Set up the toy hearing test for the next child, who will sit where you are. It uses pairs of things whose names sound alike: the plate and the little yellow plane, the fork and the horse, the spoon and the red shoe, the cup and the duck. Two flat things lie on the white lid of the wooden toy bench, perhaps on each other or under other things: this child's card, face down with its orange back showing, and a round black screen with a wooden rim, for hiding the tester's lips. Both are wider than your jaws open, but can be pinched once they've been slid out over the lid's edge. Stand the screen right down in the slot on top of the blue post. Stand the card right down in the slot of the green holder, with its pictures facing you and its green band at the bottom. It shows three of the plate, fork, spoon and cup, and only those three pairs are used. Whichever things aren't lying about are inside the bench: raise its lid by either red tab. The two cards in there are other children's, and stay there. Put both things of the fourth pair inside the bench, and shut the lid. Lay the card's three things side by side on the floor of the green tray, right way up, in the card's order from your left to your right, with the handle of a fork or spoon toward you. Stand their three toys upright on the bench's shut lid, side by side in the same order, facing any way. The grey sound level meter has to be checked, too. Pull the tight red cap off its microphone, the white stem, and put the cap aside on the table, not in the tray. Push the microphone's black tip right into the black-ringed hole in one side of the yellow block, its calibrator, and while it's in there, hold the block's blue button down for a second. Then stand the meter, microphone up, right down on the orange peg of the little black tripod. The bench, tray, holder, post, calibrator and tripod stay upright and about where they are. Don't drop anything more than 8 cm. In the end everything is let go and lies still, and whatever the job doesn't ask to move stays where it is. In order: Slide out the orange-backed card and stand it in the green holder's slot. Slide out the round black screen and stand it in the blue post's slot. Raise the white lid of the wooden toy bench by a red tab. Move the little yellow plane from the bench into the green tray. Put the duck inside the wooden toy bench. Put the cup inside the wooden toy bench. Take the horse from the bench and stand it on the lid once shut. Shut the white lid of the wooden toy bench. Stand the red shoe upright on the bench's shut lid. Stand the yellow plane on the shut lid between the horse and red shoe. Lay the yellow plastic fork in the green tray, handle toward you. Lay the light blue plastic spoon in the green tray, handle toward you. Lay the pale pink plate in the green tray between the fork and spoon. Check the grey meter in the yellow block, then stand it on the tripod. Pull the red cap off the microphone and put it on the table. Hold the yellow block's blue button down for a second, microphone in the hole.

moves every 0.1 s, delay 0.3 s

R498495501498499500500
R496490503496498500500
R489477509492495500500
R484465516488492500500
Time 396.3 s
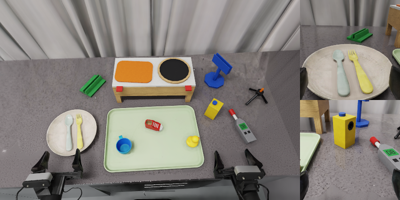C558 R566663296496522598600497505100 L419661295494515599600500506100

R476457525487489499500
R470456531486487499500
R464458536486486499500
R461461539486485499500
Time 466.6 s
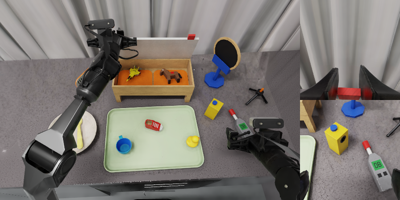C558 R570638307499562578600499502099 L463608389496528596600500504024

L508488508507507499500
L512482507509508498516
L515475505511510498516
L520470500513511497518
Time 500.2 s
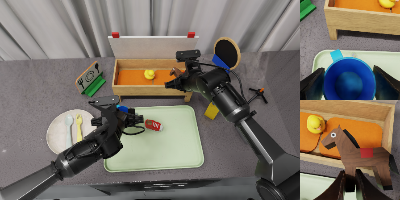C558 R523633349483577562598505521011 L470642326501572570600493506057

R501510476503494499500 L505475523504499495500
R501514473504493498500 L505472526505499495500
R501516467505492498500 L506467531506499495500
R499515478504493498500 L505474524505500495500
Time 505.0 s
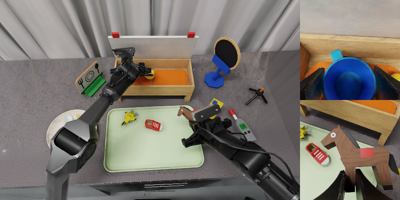C558 R529639314467564570590499544011 L475653383496572569600500505057

L501499502501500500496
L501498501501500499490
L501498500501500499495
hold
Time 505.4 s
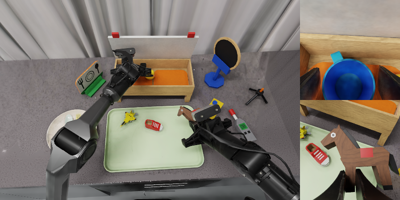C558 R529639314467564570590499544011 L475654383496571570600501505064

hold
hold
L500498499500500500517
L500498500500500500517
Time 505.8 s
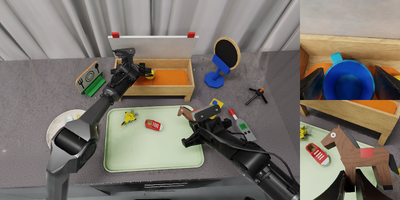C558 R529639314467564570590499544011 L475654383497571570600500505059

L500498500500500500508
hold
hold
hold
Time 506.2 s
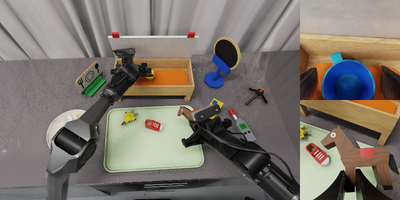C558 R529639314467564570590499544011 L475654383497571570600500505075

hold
hold
hold
hold
hold
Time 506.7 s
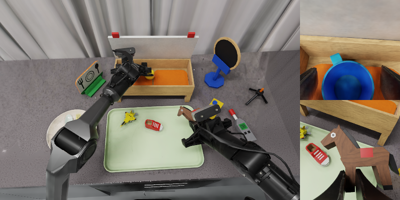C558 R529639314467564570590499544011 L475653384497571571600500505075

hold
hold
R494500500501499502500 L501499498
R489500500503497504500 L502498496
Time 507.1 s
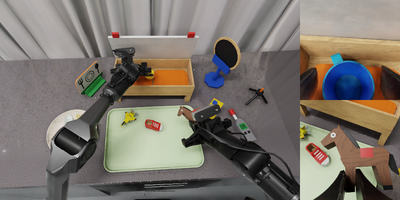C558 R529639314467564570590499544011 L475653383496571570600500505075

R476499501506493509500 L503494492
R466500501508491513500 L503490488
R458500500509489516500 L503486483
R454499500509488518500 L502484481
R465498500506491514500 L501489485
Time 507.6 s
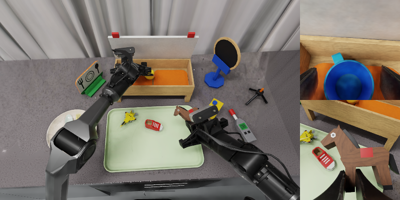C558 R525638314460559571588502548011 L475652382496571571600500505075

R465496499505491515500 L498489479498502498500
R461495499505491516500 L495489471496504496500
R466495499505492515500 L496491474496504496500
R468494499505492515500 L497492472496505494494
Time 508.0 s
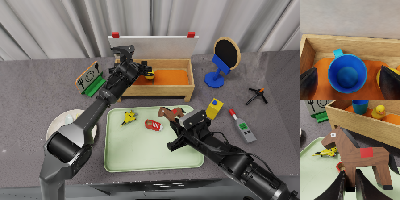C558 R511639314442545568580512559011 L475645377497571571600499505075

R468493499504492516500 L496495468496506493494
R465492498504492517500 L496497464495507491500
R463491496504491517500 L497495463495508490493
R464490496504491517500 L498495463495508490494
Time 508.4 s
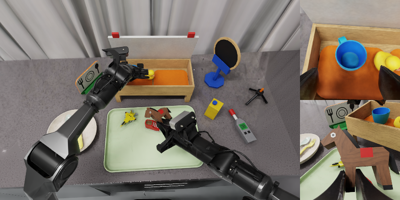C558 R501639314432535565573518566011 L473639367504573568600494501072

R465488497503492518500 L499497463495508490500
R468487497502493519500 L500498463495508489495
R469484497503493520500 L501499463494508489494
R470481498503493520500 L501499464494508488500
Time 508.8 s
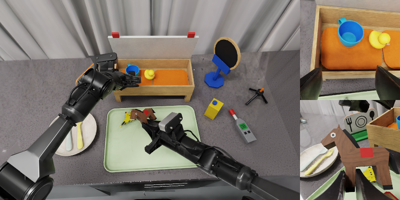C558 R487641313421522557561527574011 L470633351517575564598483494064

R477478499503495518500 L502500464493508488500
R484477499503497516500 L502501463492508489500
R489477498503498514500 L503503463491507489500
R495477499502499511500 L505507476492505492500
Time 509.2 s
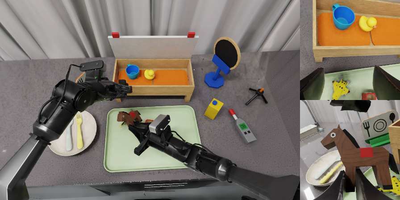C558 R476643313414511550551535579011 L467628337531574560595472486059

R500477500502501509500 L507509480492505492495
R502477500502501508500 L507510483491505492495
R503478500502501508500 L507509482491505492500
R503479500502501508500 L509509485491505492500
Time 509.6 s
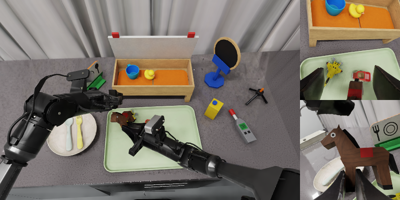C558 R473642312412506548547536581011 L465624326540573556592464481057

R504479500502501507500 L510510489492504493500
R504481500502501506500 L511512493492503494500
R503485500501501505500 L511513496492503494500
R502490500501501503500 L511513497492503494500
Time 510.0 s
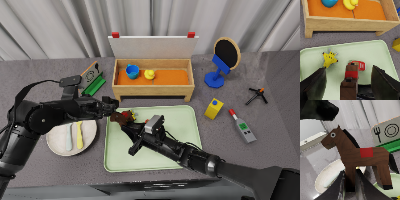C558 R472641312412503548546537581011 L463622318546572553589460478054

R501495500 L511512498492503494500
L512512498492502494500
L512512498491502493500
L512513500491502494500
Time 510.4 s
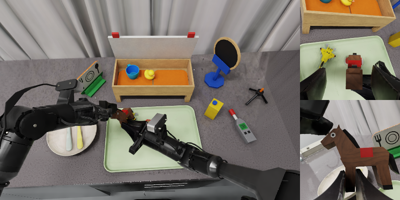C558 R473637312413499549545539580011 L463621315548571551588458476054

L513513503492502495500
L514514505492502495500
L514514507492501495500
L514514507492501495500
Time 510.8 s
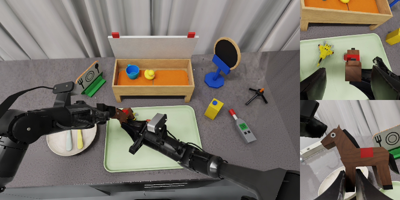C558 R473637312413499549545539581011 L462620313549571551587457476054

L513514507492501495500
L512513507493501496500
L508510506495501497500
L504504504
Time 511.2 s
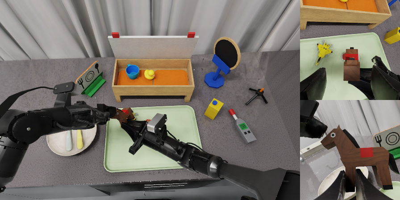C558 R473637312413499549545538581011 L464621313551571548586454477054

L502500502
hold
hold
hold
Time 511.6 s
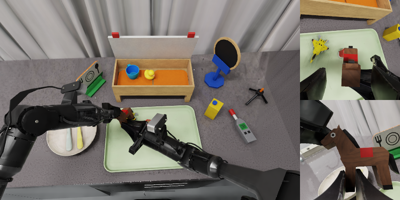C558 R473637312413499549545538581011 L466624314553572544584451478054

hold
L503503500
L505506501
L509511502
L510515504
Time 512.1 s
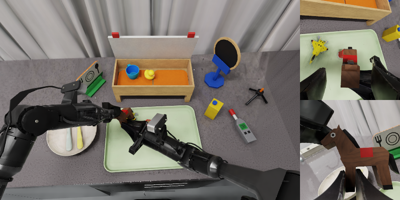C558 R473637312413499549545538581011 L466624314553572545584451478054

L508512504
L506511504
L506509504
L506509504
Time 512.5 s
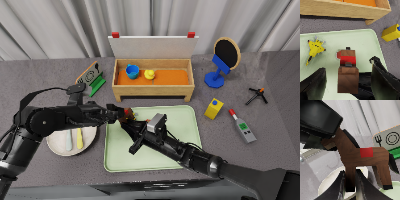C558 R473637312413499549545538581011 L469627315554571544584451477054

L505508504
L504508504
L504507504
L502505503
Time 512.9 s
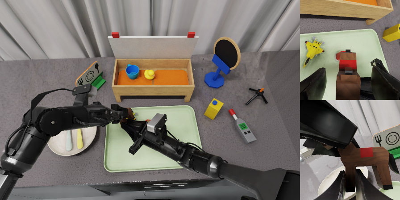C558 R473637312413499549545538581011 L471630317554571544584450477054

L502504502
L502503501
L501502500
hold
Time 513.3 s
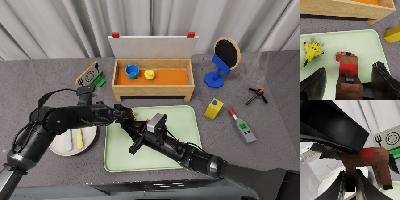C558 R473637312413499549545538581011 L472632318554571544584450478054

L499501499501499501494
L499500499501499501494
L499500499501499501488
L499499499501500501488
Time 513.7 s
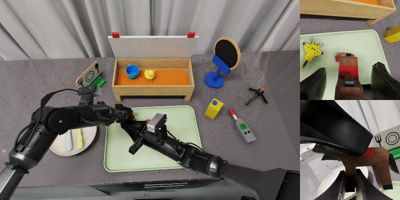C558 R473637312413499549545538581011 L473633318554571544584450478052

L499498499501500501488
L499498499501500500488
L500498499501500500488
L500498499501500500488
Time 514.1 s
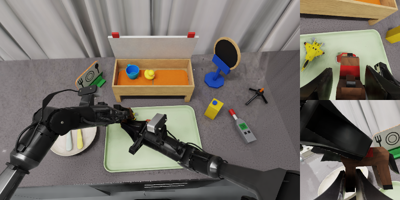C558 R473637312413499549545538581011 L473633319553572545585451478037

L500498500500500500488
L500499500500500500488
L500499500500500500494
L500499500500500500494
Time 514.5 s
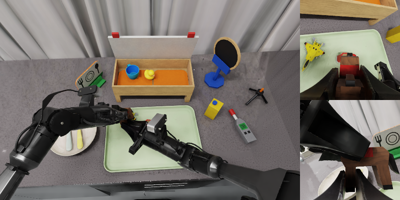C558 R473637312413499549545538581011 L473633318553572545585452477024

L500499500500500500494
L500499500500500500504
hold
hold
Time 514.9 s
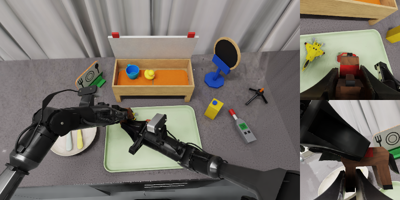C558 R473637312413499549545538581011 L472633318553572545585452477024

R500500500500500500519
R500500500500500500519
R500500500500500500511
hold
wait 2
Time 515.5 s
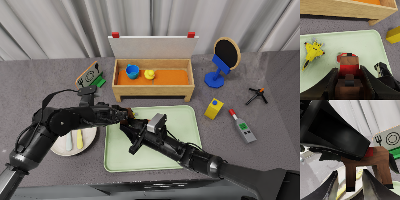C558 R473637312413499549545538581029 L472633318553572545585452478024

R503501500
R506501499
R512502495
R518503492
R524503491499501499500
R528501493499502498500
R529498506500505495500
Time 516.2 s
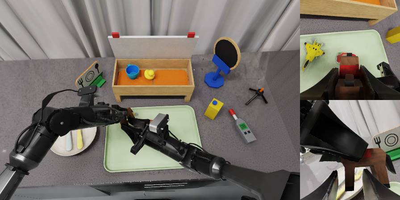C558 R476636311413499550546538580029 L472633318553572545585452478024

R529497519499508492500
R524500522498508492500
R522498527498509491505
R522495531499510491505
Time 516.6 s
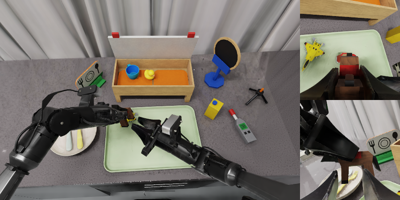C558 R484633311415498553549537579029 L472633318553572545585452478024

R524493535499511490500
R517498525498508492500
R518498525497509492500
R520497529497511491500
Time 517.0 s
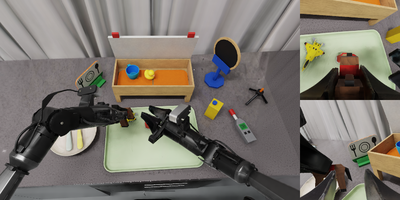C558 R492629320422504562560531574033 L472633318553572545585452478024

R525494535498513490500
R518499526498509493500
R519500526497510492506
R521499530496512491506
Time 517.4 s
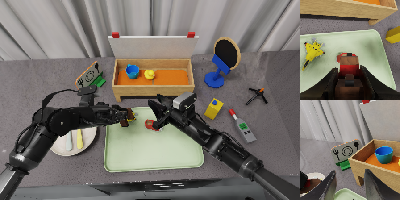C558 R499624331431511571571525566033 L472633318553572545585452478024

R525497536496514490500
R526499538495515490500
R527500539495516490500
R527501538495516490500
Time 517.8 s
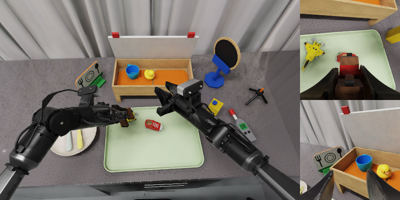C558 R505618339440514578579520558039 L472633318553572545585452478024

R529501538495517490506
R530500538495518489506
R529501536496517489500
R530499536496518490500
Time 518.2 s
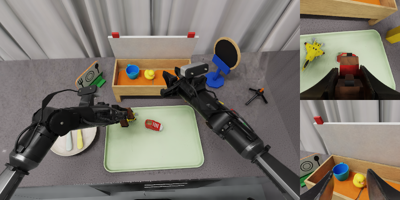C558 R512613350454519587589515544041 L472633318553572545585452478024

R531498536497519491500
R530498534497518492500
R529499530498517492500
R527499525498516493500
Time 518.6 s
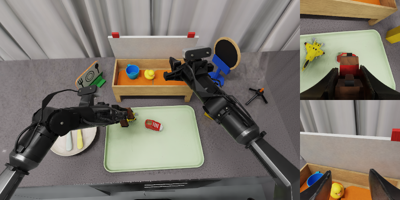C558 R518610360468523592595509531044 L472633318553572545585452478024

R526500521499514493500
R524500517499513494500
R522500514499511494500
R521501511499510494500
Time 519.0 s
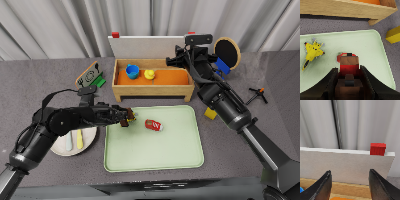C558 R524607369483525595599506516044 L472633318553572545585452478024

R520501510499509494500
R520500509499509494500
R520500509500510494500
R520500508500510494500
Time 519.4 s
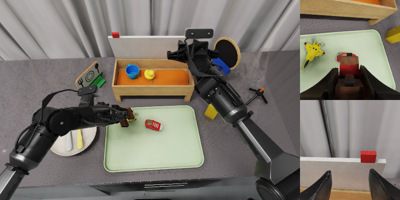C558 R526606373489525596599505510044 L472633318553572545585452478024

R519500506500509494500
R516501504500507495500
R515500502500506495500
R515501501500506495500
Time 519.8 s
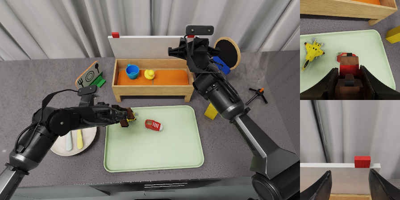C558 R528606375494525597600504505044 L472633318553572545585452478024

R514500501500505494500
R514501501499505494500
R512501501499504495500
R509500501500503497500
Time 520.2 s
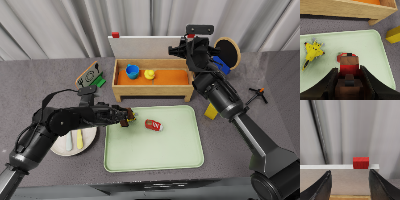C558 R528606376495525597600504504044 L472633318553572545585452478024

R505500501
R502500501
hold
hold
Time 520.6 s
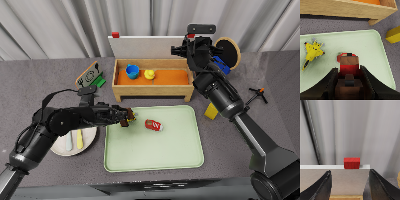C558 R531605376499525597600500501044 L472633318553572545585452478024

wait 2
R500502504
R500503508
R500504516500501500500
R500504523
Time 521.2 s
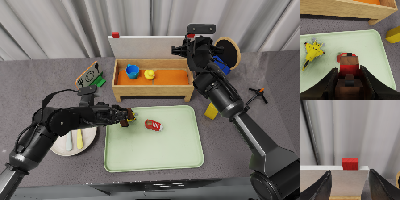C558 R531606376500525597600499500044 L472633318553572545585452478024

R499504523
R499503520
R497499513
R496495508
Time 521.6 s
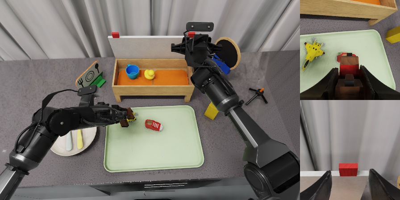C558 R532609383503526596600499498044 L472633318553572545585452478024

R496495504
R496495501
R496495500501498502495
R496495499501498502495
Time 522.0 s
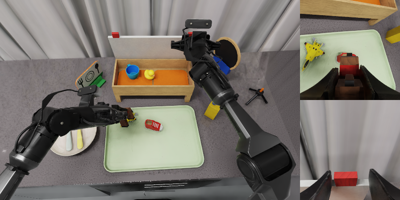C558 R533610387503527596600499497044 L472633318553572545585452478024

R496495499501498501492
R497495499501499501492
R497496499501499501492
R498496499501499501492
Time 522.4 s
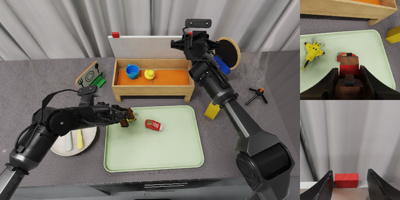C558 R532610387502527596600499498039 L472633318553572545585452478024

R498496499501499501492
R499497499501500500492
R500497499501500500492
R501497499501500500492
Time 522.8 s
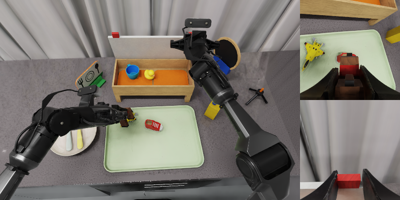C558 R531610387501526596600500499025 L472633318553572545585452478024

R501497499500500500495
R501497499500500500495
R500499495500500500506
R498500491
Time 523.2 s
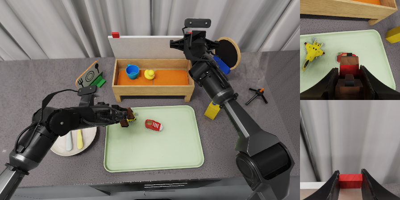C558 R531610387501526596600500499024 L472633318553572545585452478024

R498504481498500500500
R498508472497500500500
R498512467496500500500
R499515466495501500500
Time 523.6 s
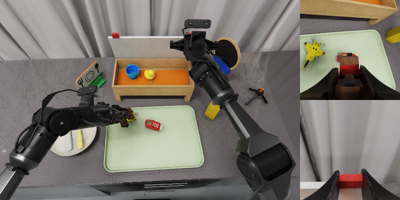C558 R531610386501527596600500499024 L472633318553572545585452478024

R500518467495501500500
R500520468495501500500
R500523470495501500500
R500525471495501500500
